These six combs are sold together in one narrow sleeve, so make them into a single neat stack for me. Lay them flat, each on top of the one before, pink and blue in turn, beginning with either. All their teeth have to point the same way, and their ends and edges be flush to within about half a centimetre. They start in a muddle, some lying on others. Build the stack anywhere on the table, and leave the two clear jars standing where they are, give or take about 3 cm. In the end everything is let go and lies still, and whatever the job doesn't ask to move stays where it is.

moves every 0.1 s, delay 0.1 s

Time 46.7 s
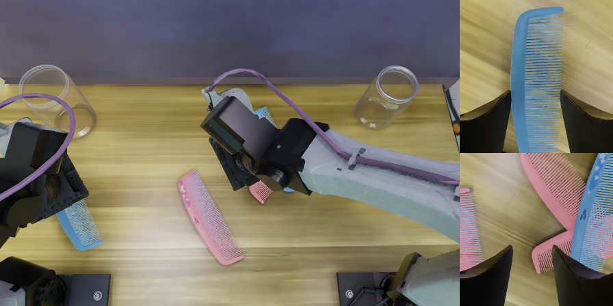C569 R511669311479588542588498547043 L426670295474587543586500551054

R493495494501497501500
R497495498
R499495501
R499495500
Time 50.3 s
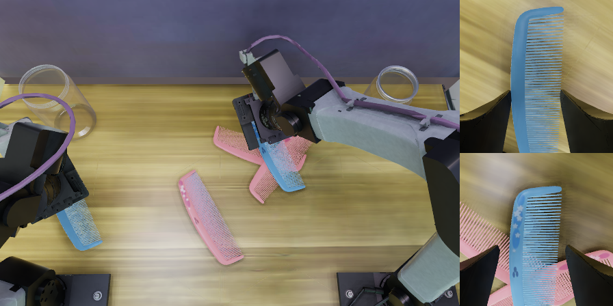C569 R522678332483589543593500538072 L426670295474587543586500551054

hold
hold
R500501500499500500471
R500501500499500500471
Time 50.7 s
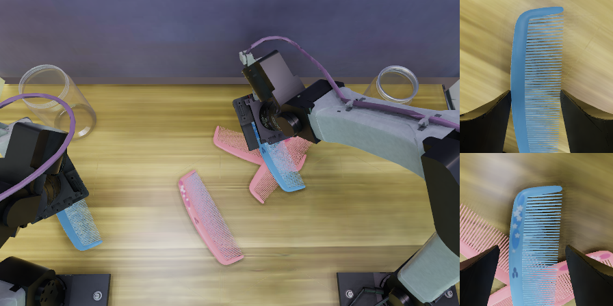C569 R522679332483589542593500538066 L426670295474587543586500551054

R501501500500500500483
R501501500500500500491
R501501500500500499491
R501501500500500499491
R497478506503500502490
R493456512507500505490
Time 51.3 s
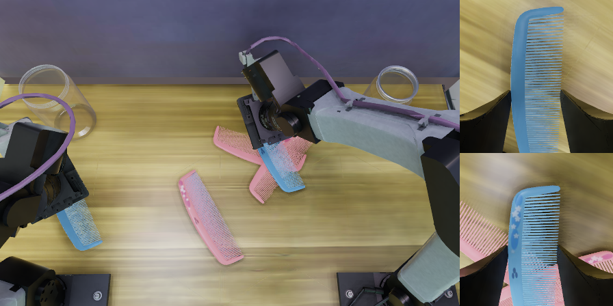C569 R522679331482589542593501538053 L426670295474587543586500551054

R490446507507499505490
R485437505510499507490
R476451482509496506490
R471472459506495504490
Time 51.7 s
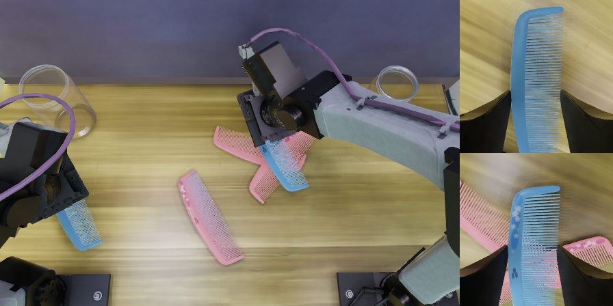C569 R521671329481589541592501539053 L426670295474587543586500551054

R465484444504494504490
R465490441504495504490
R469487453505497505490
R473483465506499506490
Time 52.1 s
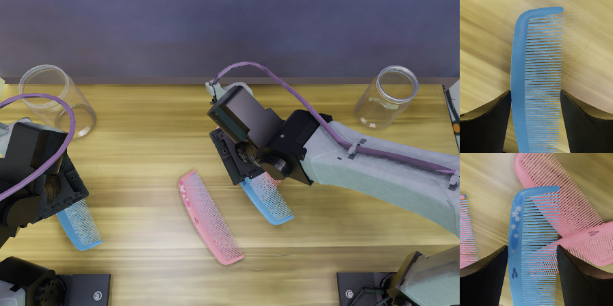C569 R509669309475588539586502551053 L426670295474587543586500551054

R484490483505502504490
R492499493504503501490
R499506501503504500490
R501511502502503499490
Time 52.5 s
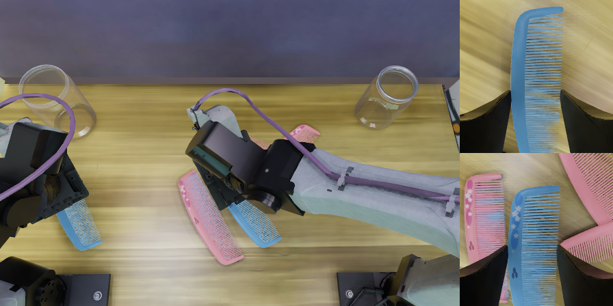C569 R503669301472587540585502553053 L426670295474587543586500551054

R503509502501502498490
R502504502
R500498503503502500490
R500497503503502500490
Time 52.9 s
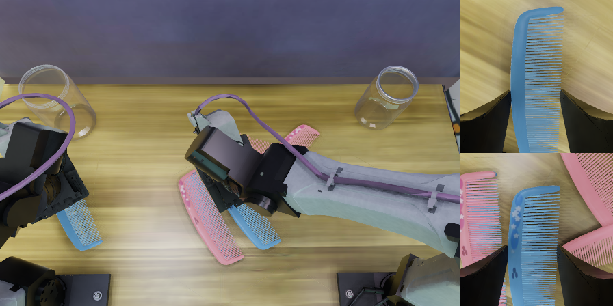C569 R504673301474588540585501552053 L426670295474587543586500551054

R500497503
R500497503
R500497502
R500497502
